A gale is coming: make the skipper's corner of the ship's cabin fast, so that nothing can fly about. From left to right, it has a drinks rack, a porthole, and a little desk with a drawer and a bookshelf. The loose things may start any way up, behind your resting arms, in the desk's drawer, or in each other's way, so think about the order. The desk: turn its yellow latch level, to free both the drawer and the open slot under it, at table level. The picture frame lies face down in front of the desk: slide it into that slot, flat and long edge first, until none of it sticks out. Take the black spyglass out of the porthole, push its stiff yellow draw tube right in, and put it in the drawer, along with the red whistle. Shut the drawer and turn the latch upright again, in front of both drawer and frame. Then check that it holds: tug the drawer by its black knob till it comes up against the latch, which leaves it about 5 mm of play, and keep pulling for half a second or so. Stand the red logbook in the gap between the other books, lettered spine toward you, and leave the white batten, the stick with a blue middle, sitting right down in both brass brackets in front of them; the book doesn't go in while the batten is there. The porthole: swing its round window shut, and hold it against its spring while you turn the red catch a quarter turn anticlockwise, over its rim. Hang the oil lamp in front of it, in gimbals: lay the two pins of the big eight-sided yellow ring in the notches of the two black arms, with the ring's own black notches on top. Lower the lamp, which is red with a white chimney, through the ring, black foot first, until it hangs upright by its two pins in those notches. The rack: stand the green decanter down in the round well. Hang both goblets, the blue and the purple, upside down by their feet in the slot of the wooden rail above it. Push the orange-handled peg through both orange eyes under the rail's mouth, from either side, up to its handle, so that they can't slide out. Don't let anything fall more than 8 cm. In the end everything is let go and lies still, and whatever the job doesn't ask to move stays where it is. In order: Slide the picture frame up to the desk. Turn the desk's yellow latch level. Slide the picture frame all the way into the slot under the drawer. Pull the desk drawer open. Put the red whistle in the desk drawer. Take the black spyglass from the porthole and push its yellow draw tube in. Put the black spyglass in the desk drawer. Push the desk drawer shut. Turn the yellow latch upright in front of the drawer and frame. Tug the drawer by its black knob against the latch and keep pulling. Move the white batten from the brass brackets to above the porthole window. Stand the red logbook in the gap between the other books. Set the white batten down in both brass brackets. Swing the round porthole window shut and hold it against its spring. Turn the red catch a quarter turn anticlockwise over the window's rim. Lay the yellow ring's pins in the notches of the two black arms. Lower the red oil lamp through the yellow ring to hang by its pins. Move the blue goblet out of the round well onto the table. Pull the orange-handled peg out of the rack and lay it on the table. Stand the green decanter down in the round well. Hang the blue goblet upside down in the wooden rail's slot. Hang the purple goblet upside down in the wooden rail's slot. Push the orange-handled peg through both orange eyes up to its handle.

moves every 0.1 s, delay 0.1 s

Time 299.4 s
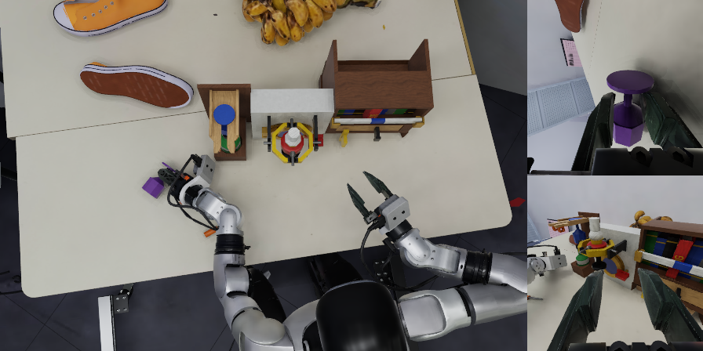C579 R549724291441508581581502559038e618706240 L444766302429548552537588470029e487742239

L502500502500501499471
L503500502500501499485
L502500502500500499491
L501500502500500499491
L501500501500500499491
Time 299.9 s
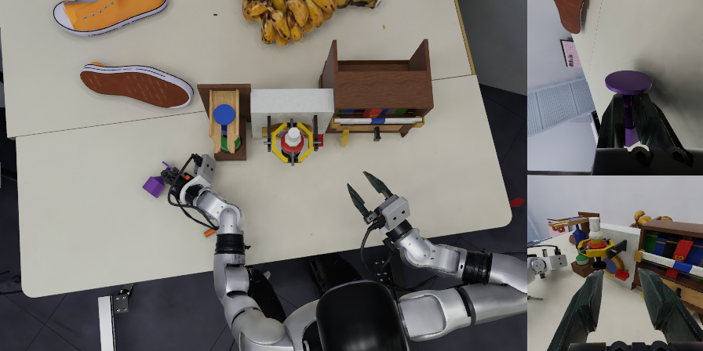C579 R549724291441508581581502559038e618706240 L445766302430548553538588470009e486742239

hold
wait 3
L500489500
L500478500
L500472496506501496491
L500472492512502492491
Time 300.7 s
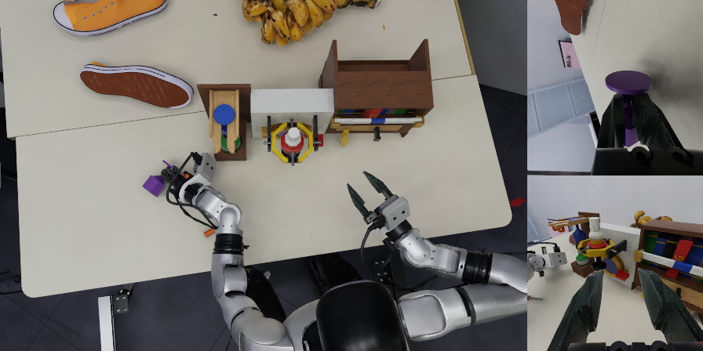C579 R549724291441508581581502559038e618706240 L445763302432550553540586470009e485742238

L501478490516504487492
L501483489518503484492
L500487489518504483492
L500487489519503483491
L498487489519503484492
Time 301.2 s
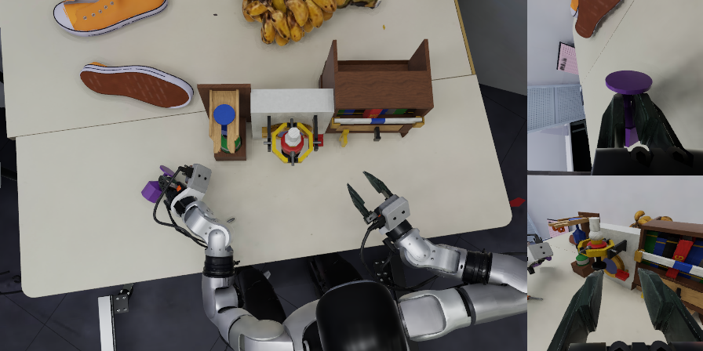C579 R549724291441508581581502559038e618706240 L445757296445551566557581485009e481745228

L498488489519503484492
L498489488519503484492
L498489487519503484492
L497489487519503484492
L497490487519503484492
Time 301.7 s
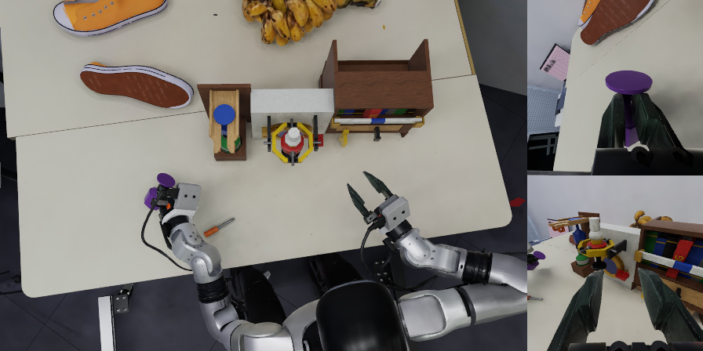C579 R549724291441508581581502559038e618706240 L445754290461544581576566501009e482748218

L498491487518503484492
L498492486518503484492
L498492485518503484492
L498493485518503483492
L497496484517503483492
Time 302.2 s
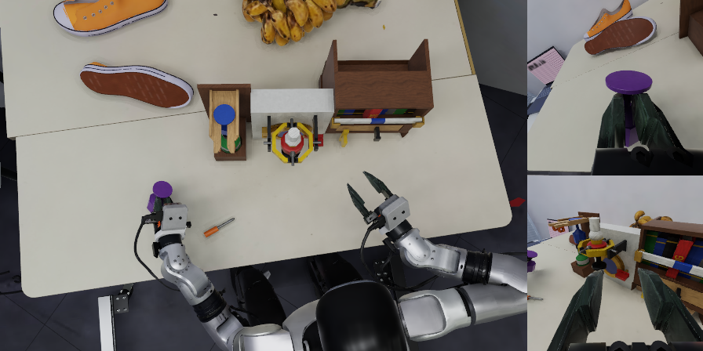C579 R549724291441508581581502559038e618706240 L444752285474529592589543511009e486751212

L498496484517503483492
L498498484517503483492
L497499484516502484492
L497500487512501489492
L497502489509500492492
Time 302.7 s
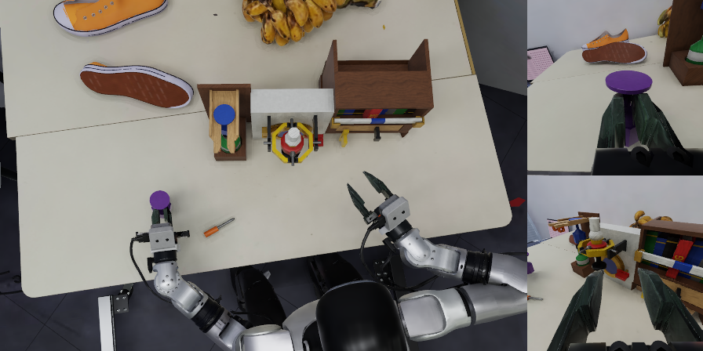C579 R549724291441508581581502559038e618706240 L444752279484511598597517514009e489752210

L497505491507500493492
L498507490507501493492
L498507490507501493492
L498505491507500494492
L497503494504499496492
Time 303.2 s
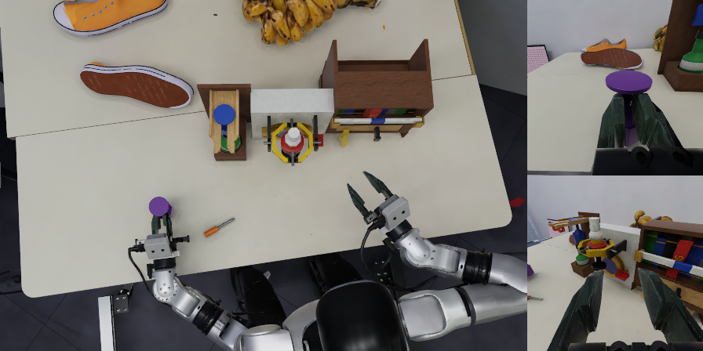C579 R549724291441508581581502559038e618706240 L443755277486502599599506513009e490752210

L497501496502499498492
L498500496
L498500496
L497499496
L497499496
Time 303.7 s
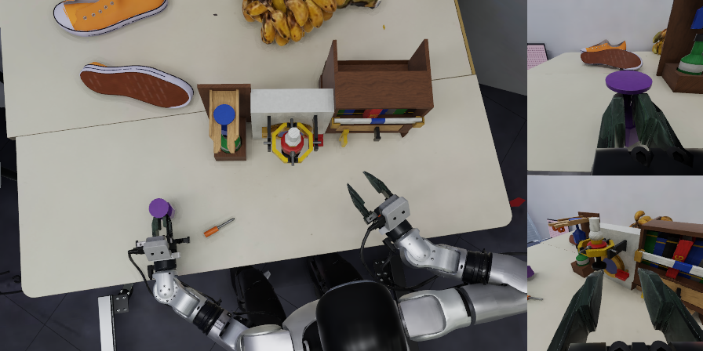C579 R549724291441508581581502559038e618706240 L443756276487500599599503513009e490752210

L498500497
L499500498
hold
hold
hold
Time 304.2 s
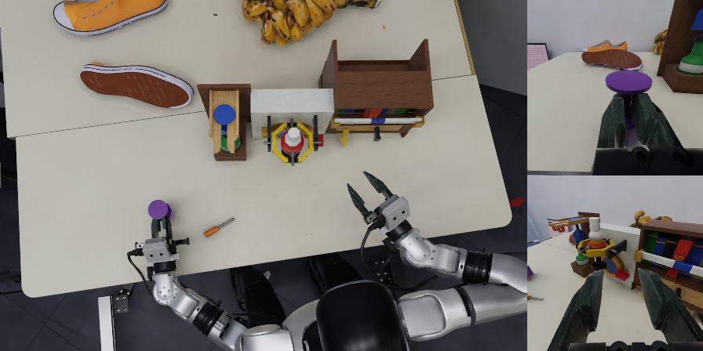C579 R549724291441508581581502559038e618706240 L443756275486500599599503514009e491752209

hold
L500500498
L499501497499499499492
L499504498
L500507499
L500510500
L500511500
L500509501
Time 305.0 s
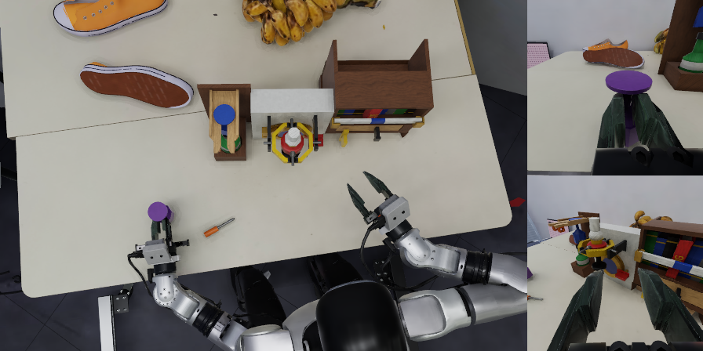C579 R549724291441508581581502559038e618706240 L442757274485500599599503515009e491752209

L501506501
L501503501
L501502501500500499514
L501503501499500499513
L501502501499500499510
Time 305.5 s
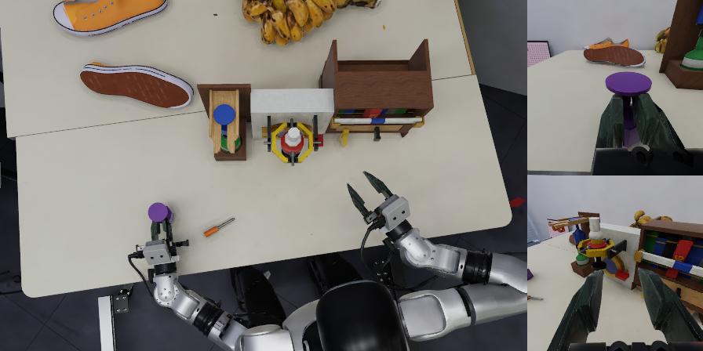C579 R549724291441508581581502559038e618706240 L442758274484500599599502516015e491752209

L501502501
hold
hold
hold
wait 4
L502500490
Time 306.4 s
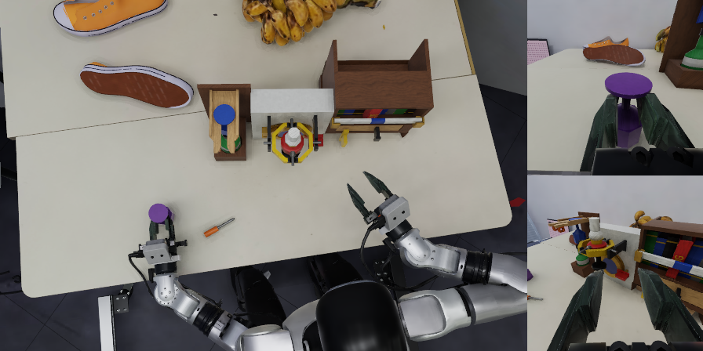C579 R549724291441508581581502559038e618706240 L442759275485501599599502515021e491753209

L503500480
L503499473
L502497473
L502496481
L499501491494503500540
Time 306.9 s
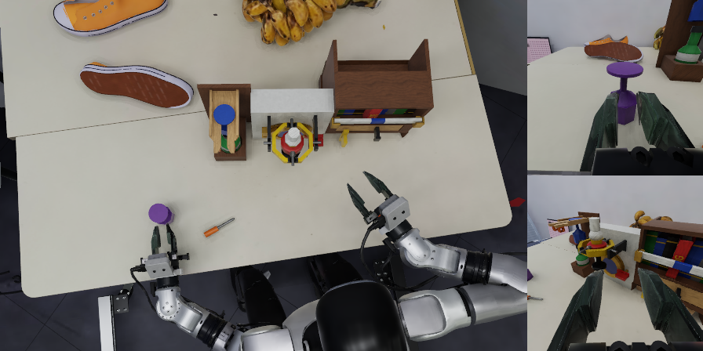C579 R549724291441508581581502559038e618706240 L444759266485502599599502515021e493753204

L496506498487507499540
L496513499486507499533
L498516498489504499514
L499517497492502499505
L498514497494501500500
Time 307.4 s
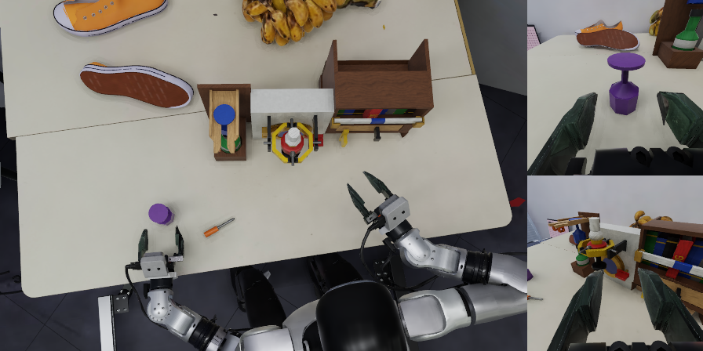C579 R549724291441508581581502559038e618706240 L443761266492515599600503508067e489751202

L498512497494501500500
L498510497495501500500
L498510498495501500500
L498508497496501500500
L498505498
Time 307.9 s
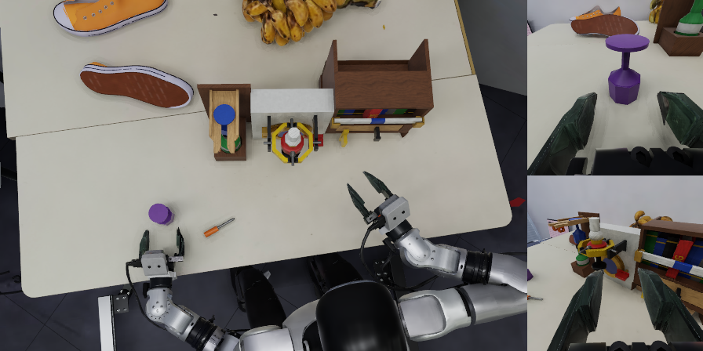C579 R549724291441508581581502559038e618706240 L443765266494522597600504505067e488750202

L498502498
L498502498
L498501498
L497501498
L498500498
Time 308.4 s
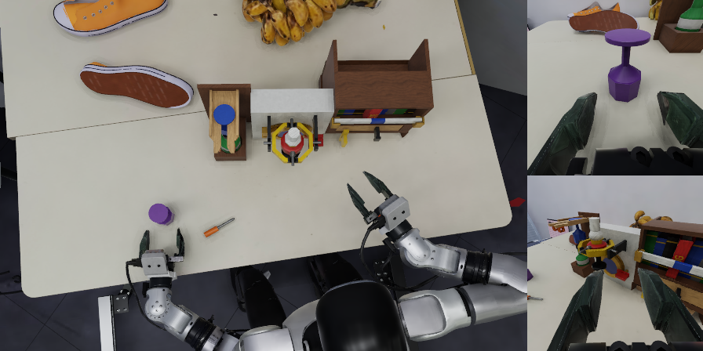C579 R549724291441508581581502559038e618706240 L443766265495523597600504504067e487750202

L498500498
hold
hold
hold
hold
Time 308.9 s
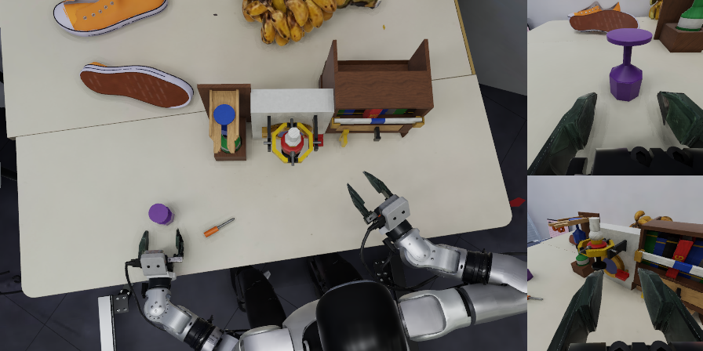C579 R549724291441508581581502559038e618706240 L442766265495523597600504505067e487750202

hold
L500503509500500499500
L501505517
L501506518499500498500
L501506516
L501505514
L501505512
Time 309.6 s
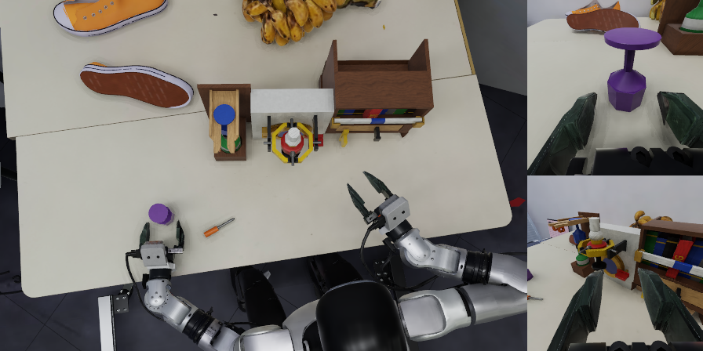C579 R549724291441508581581502559038e618706240 L442767271495523597600502504067e486750206

L501504510
L500502508
L501502509
L501502509
L501502510
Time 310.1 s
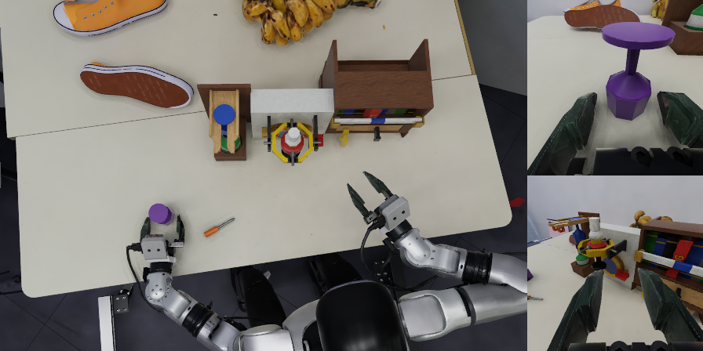C579 R549724291441508581581502559038e618706240 L442769274495524597600501505067e485750209

L501501509
L501500506
L501500504
L501499503501500501460
L501499503501500501460
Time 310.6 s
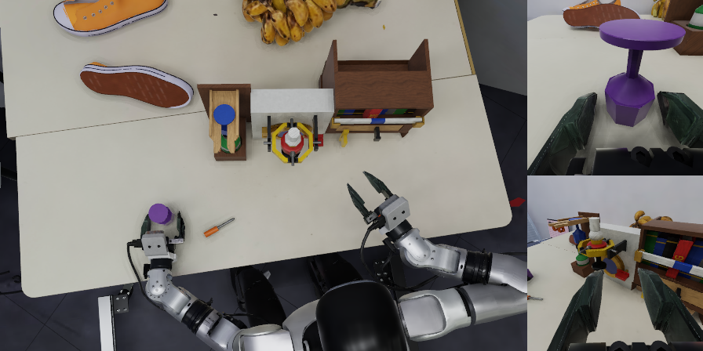C579 R549724291441508581581502559038e618706240 L442770276495524597600501505061e485750210

L501498504501500501472
L502500503500500500483
L502500502500500500483
L501500501500500500483
hold
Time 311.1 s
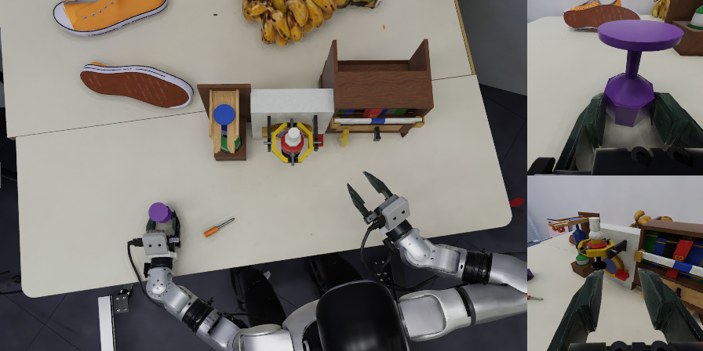C579 R549724291441508581581502559038e618706240 L442769276495524597600502505044e485750210

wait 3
L500489500
L500478499
L511466505501506499490
L522460511501511498490
L537459517501517498490
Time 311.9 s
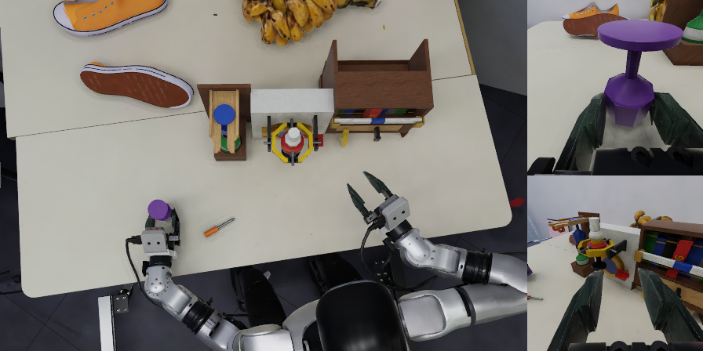C579 R549724291441508581581502559038e618706240 L444762278498524597600502502044e485750210

L548460521501520498490
L554461520501518499490
L555463518500516500490
L549469514500512500490
L541476511499508500490
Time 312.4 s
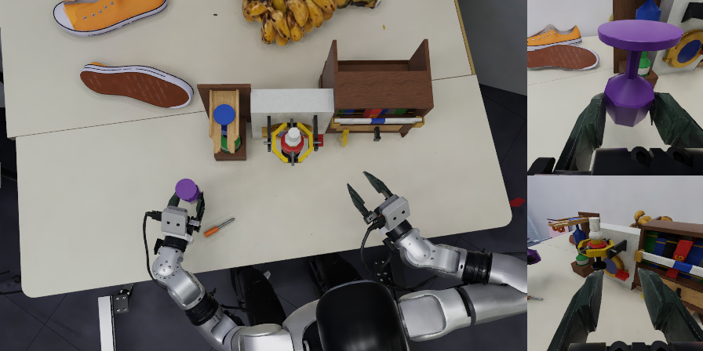C579 R549724291441508581581502559038e618706240 L463745287523523595597502476044e482749214

L532482508499505500490
L527486507499504500490
L520490508
L515493508
L512495508
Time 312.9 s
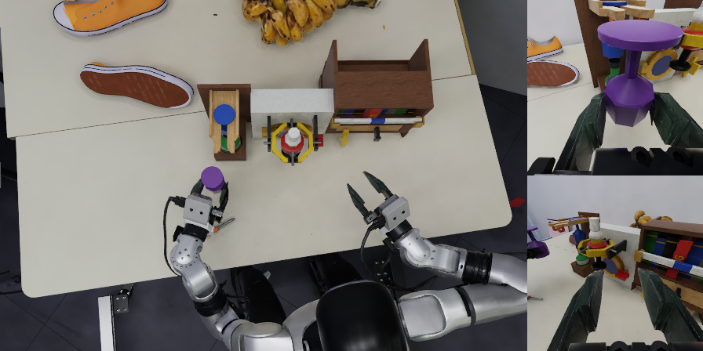C579 R549724291441508581581502559038e618706240 L476737291530523593595502469044e482748219

L509497507
L507497506
L506497506
L505497506
L505497505e498497505
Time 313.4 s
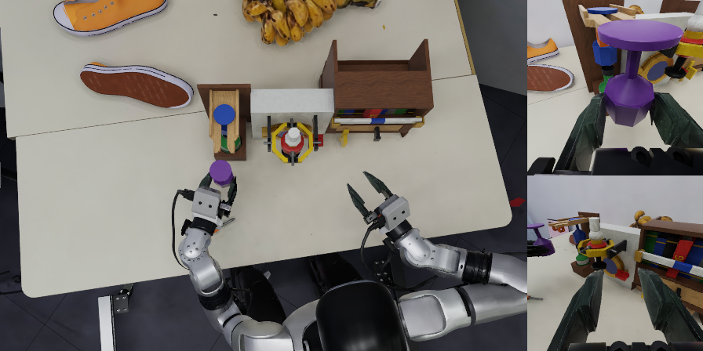C579 R549724291441508581581502559038e618706240 L480735294530524592595502469044e483748223

L505497505
L505498503
L503498502
hold
hold
